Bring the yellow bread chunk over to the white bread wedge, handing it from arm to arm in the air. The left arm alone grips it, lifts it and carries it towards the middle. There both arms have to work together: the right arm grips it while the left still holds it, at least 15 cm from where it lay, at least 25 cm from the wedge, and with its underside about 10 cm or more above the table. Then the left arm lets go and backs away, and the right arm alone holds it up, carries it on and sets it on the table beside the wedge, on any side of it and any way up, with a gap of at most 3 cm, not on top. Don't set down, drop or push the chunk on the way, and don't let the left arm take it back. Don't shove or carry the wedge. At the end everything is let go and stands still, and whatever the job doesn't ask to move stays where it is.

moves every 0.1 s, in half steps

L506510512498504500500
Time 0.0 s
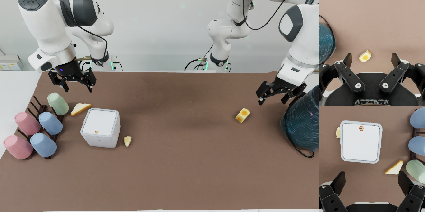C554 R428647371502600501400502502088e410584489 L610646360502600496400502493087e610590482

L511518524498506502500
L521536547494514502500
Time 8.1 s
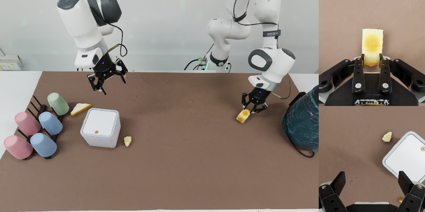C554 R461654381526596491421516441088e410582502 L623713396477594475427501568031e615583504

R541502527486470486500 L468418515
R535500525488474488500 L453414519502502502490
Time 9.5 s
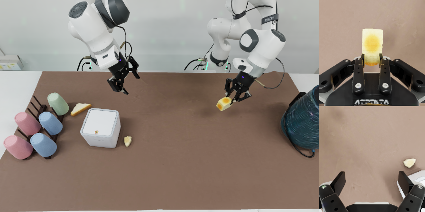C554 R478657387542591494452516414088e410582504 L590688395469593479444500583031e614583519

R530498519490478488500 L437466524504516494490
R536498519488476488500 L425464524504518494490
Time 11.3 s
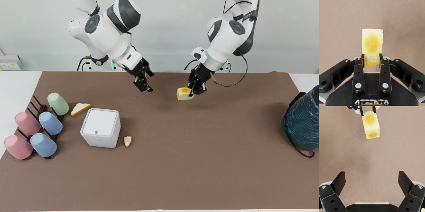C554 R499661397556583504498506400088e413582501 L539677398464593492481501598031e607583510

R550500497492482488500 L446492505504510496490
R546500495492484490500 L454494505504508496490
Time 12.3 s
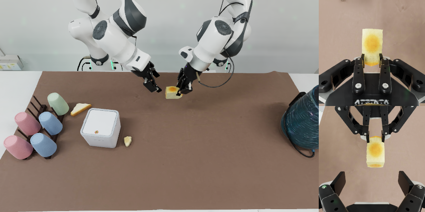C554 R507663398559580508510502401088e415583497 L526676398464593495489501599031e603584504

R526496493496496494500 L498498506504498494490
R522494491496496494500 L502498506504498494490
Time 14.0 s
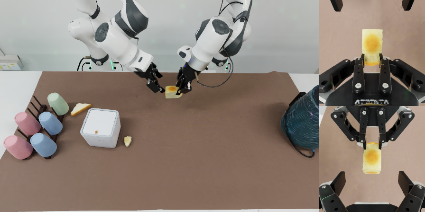C554 R511663397561578508512501401081e416583495 L526675399466594497488499599031e603584504

R526536505500500500485
R530546505
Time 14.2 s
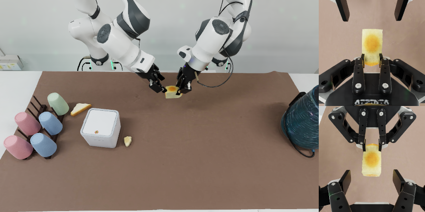C554 R513665397562578508512501401073e417584494 L526676399466594497488499599031e603584504

R528548505
R524544507
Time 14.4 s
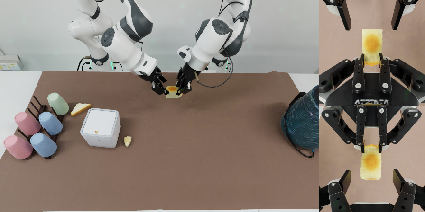C554 R515668397562578508512501401073e418584492 L526676399466594497488499599031e603584504

R520536507
R516528506
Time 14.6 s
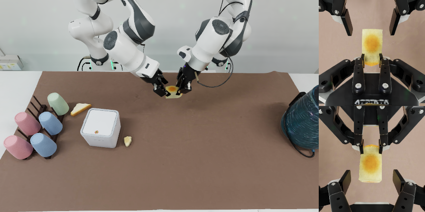C554 R517671397562578508512501401073e419585491 L526676399466594497488499599031e603584504

R512522508
R510518508
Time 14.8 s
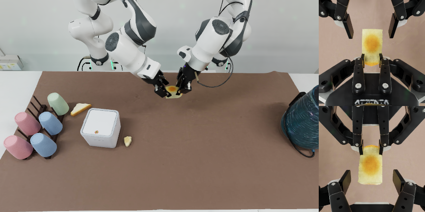C554 R518672397562578508512501401073e419585490 L526676399466594497488499599031e603584504

R508518508
R510520506
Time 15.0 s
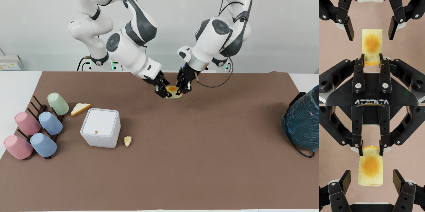C554 R518672397562578508512501401073e420585490 L526676399466594497488499599031e603584504

R508520506
R506516506
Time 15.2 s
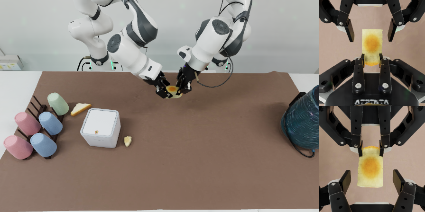C554 R519674397562578508512501401073e420585490 L526676399466594497488499599031e603584504

R504512506
R502508506
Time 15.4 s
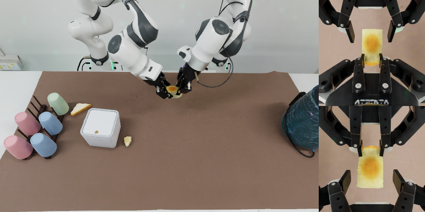C554 R519674397562578508512501401073e420585489 L526676399466594497488499599031e603584504

R500506506
R500506506
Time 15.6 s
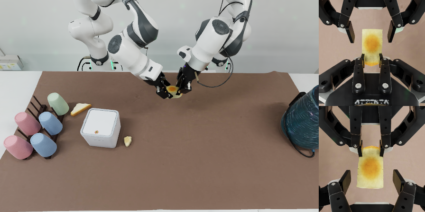C554 R519674398562578508512501401073e420585489 L526676399466594497488499599031e603584504

R500506506
R498506506500500502460
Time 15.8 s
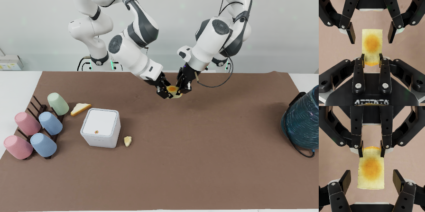C554 R520674398562578508512501401072e420585489 L526676399466594497488499599031e603584504

R498504504500500502460
R496502502500500502460
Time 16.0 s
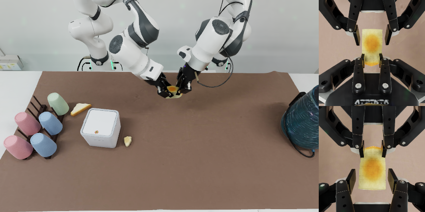C554 R520675398561579508512501401050e421585489 L526676399466594497488499599031e603584504

R496500500500500500460
R494498500500500500460
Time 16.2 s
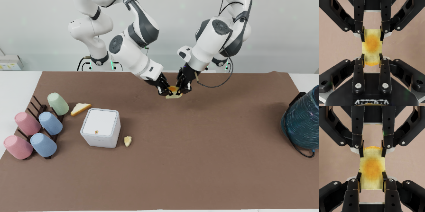C554 R520675398561579508512501401032e421585489 L526676399466594497488499599031e603584504

R496498500500500500468
R496498500500500500470
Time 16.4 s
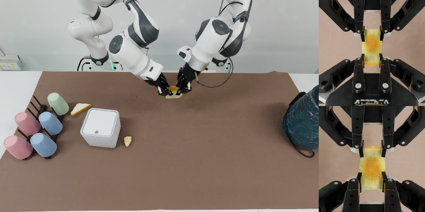C554 R520675398561579508512501401031e421585489 L526676399466594497488499599031e603584504

R496498500500500500469
R496498500500500500469
R496498500
R496498500
R496498500
R496498500
R496498500
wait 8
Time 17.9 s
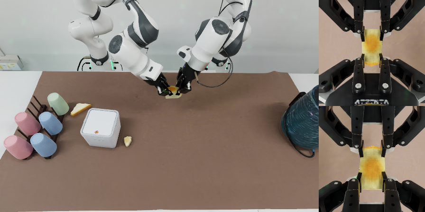C554 R519675398561579508512501401031e420585490 L526676399466594496489500599031e603584504

L502500500500500500540
L502500500500500500540
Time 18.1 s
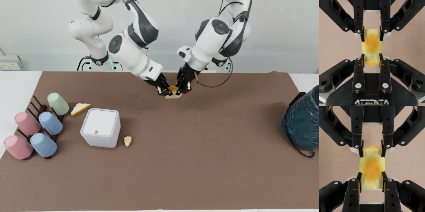C554 R519675398561579508512501401031e420585490 L526676399466594496489500599034e603584504

L502500500500500500540
L502500500500500500540
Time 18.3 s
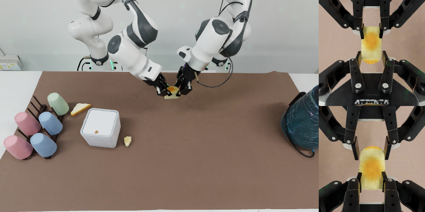C554 R518675398561579507511501401031e420585490 L526676399466594496488500599055e603584504

R506500506 L502500502500500500537
R510500506 L500500502500500500525
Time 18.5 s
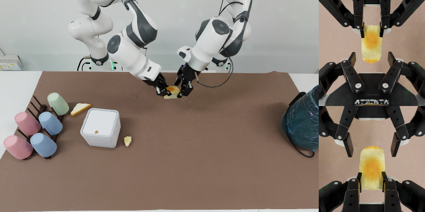C554 R518675398561579508511501401031e420585490 L526676399466594496488500599079e603584504

R510500506 L500500502500500500514
R510500504
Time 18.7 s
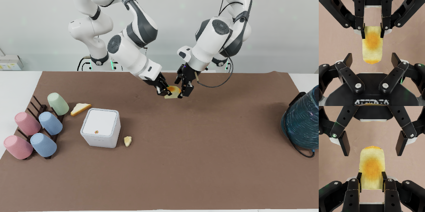C554 R519675398561579508512501401031e420585490 L526676399466594496488500599087e603584504

R506500502
R504500500
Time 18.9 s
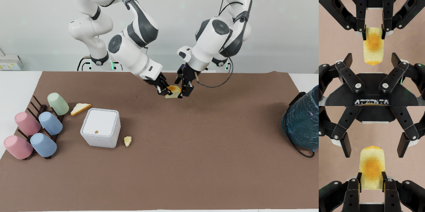C554 R519675399561579508512501401031e420585490 L526676399466594496488500599087e603584504

hold
R500500496
R500500496
R500500496
R500500496
R500500496 L508480502
R500500496 L516464502
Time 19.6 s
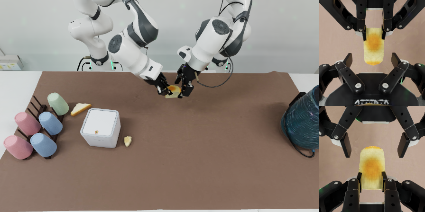C554 R519675399561579508512501401031e420585490 L526675399466594496488500599087e603584504

R500500496 L534440505
L550422507
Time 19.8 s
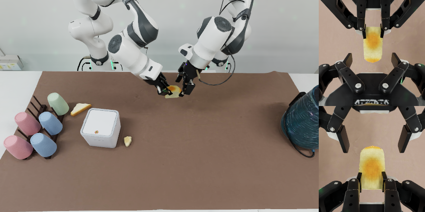C554 R519675399561579508512501401031e420585490 L528672399466594496488500599087e604583506

L548428505
R492500500 L558430506
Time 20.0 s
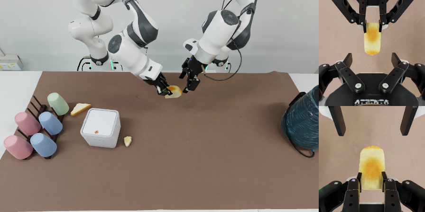C554 R519675398561579508512501401031e420585490 L532666400465594496488500599087e606583509

R480500503500504500490 L564436506
R470500505 L570440504
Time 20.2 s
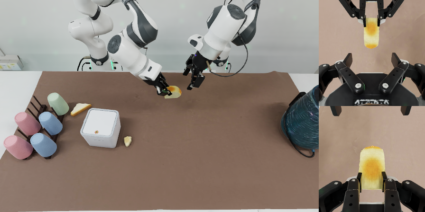C554 R518675398561579508511501401031e420585490 L536662401465594496487500599087e608583512

R444498514500508500490 L576442504
R421494522500510500490 L580446504
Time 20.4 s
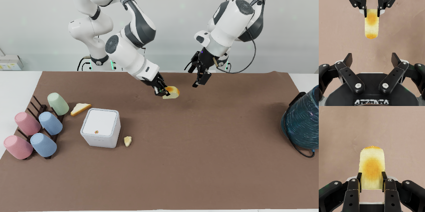C554 R515675398561579507509502400031e419585491 L542658401465594496487500599087e609582515

R425492524498508500490 L562460504
R415490528498508500490 L550470503
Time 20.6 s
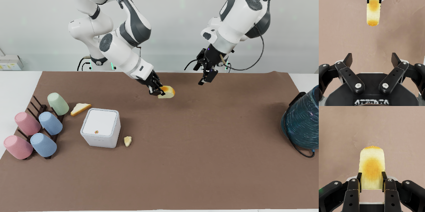C554 R510675399561579505506502400031e417584495 L547655401465594496487500599087e611582517

R411490532498510500490 L538478503
R401494533498510500490 L536484503
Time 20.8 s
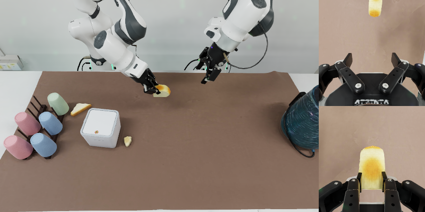C554 R504674400561579503503502400031e414583499 L549654402465594496487500599087e611582518

R419494530498508498490 L528486503
R417494532498508498490 L524488503
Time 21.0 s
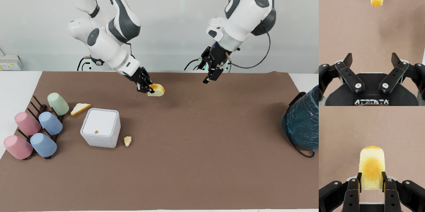C554 R497674401561579501500501400031e412582503 L551653402465594496487500599087e612583518

R415494532498510498490 L520490503
R405494533498512498490 L520490503
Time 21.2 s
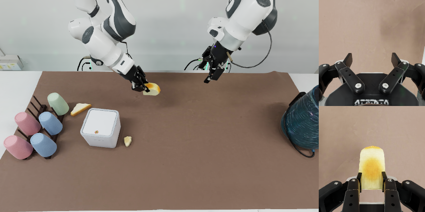C554 R492674402561579499497502400031e410582507 L552653402465594496487500599087e612583519

R423492530498510498490 L518492502
R421490530498510498490 L514492502
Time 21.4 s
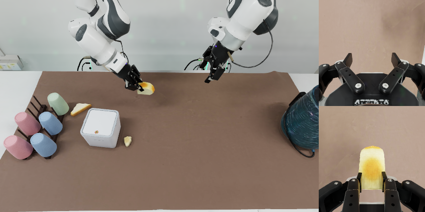C554 R485674403561579497493501400031e408581511 L552653402465594496487500599087e612583519

R417490532498510498490 L512492502
R407492534498514498490 L510494502
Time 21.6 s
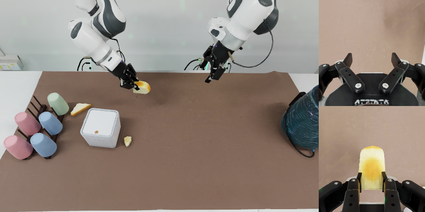C554 R480673404561579494490501401031e406581515 L553653402465594496487500599087e612583519

R423492530498510498490 L510494502
R419492534498510498490 L510494502
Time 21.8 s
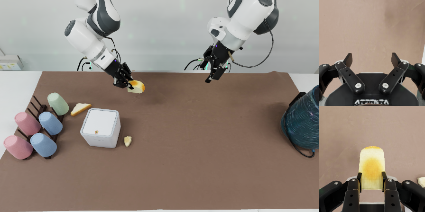C554 R474673405561579492485501401031e404582519 L553653402465594496488500599087e612583519

R417492534498510500490 L508494500
R405492535500512500490 L504494500
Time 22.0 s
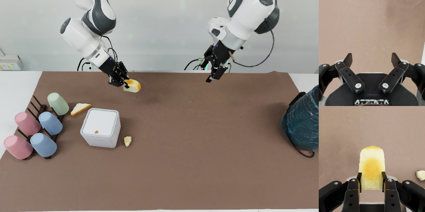C554 R469673406561578489482501402031e403582523 L554652402466594496488500599087e612583520

R421494532500510500490 L500496498
R417494536500510502490
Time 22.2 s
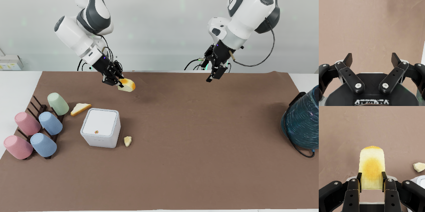C554 R463672407561578486477500403031e402583527 L554652402466594496488500599087e612583520

R413494538500510502490
R405496539502512502490
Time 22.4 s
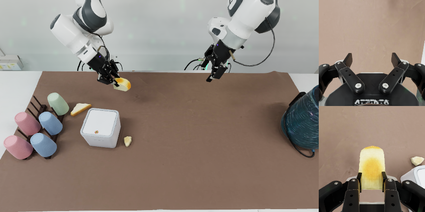C554 R457672408560578484474500403031e401584531 L554652402466594496488500599087e612583520

R421494536502510502490
R419494538502512502490
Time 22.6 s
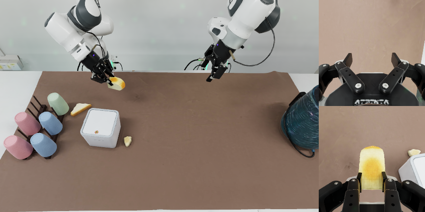C554 R450672409560578481471500404031e401585535 L554652402466594496488500599087e612583520

R417496538502514502490
R407496540504516502490
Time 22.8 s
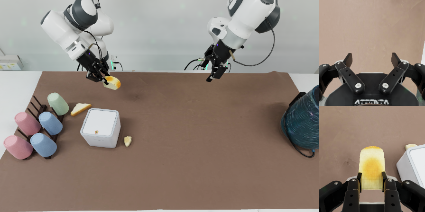C554 R445672410559578479467499406031e401586538 L554652402466594496488500599087e612583520

R425496538504512502490
R423496538504512500490
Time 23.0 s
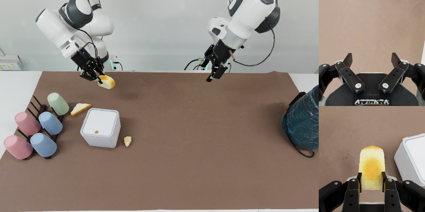C554 R438672411558578477463499407031e401588542 L554652402466594496488500599087e612583520

R421498538504514500490
R409500540504516500490
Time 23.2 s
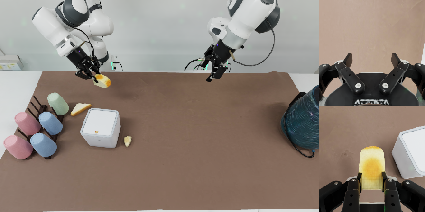C554 R433672413557578475460500408031e401589545 L554652402466594496488500599087e612583520

R427500536502512500490
R425502538502512500490
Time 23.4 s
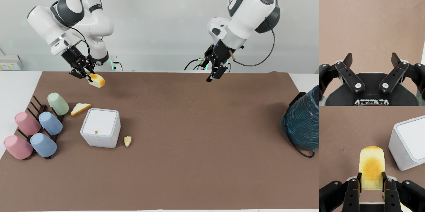C554 R426672414556578472456500410031e402590547 L554652402466594496488500599087e612583520

R423504538502512502490
R413508540502512502490
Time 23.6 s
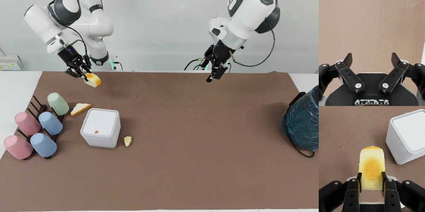C554 R421673415555578470453500412031e403591549 L554652402466594496488500599087e612583519

R431506534502510500490
R431512534502510500490
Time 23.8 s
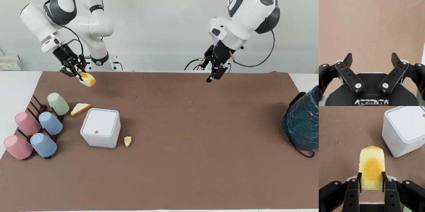C554 R415673416554578468449500414031e404592551 L554652402466594496488500599087e612583519

R427520534502508500490
R417528536502508500490
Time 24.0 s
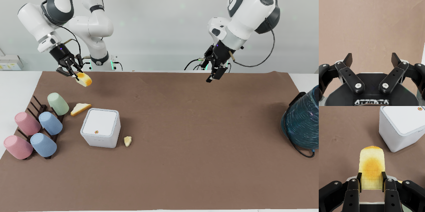C554 R409675417552578467446500416031e405592552 L554652402466594496488500599087e612583519

R435524532e516506512
R445542531500504500490e512502502
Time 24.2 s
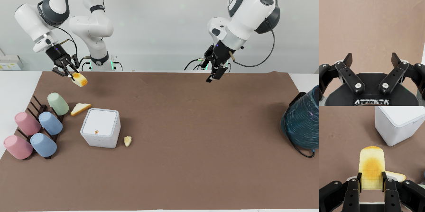C554 R404677419552578465443501418031e406593552 L554652402466594496488500599087e612583519

R451560527502504502490
R449578525502506502490
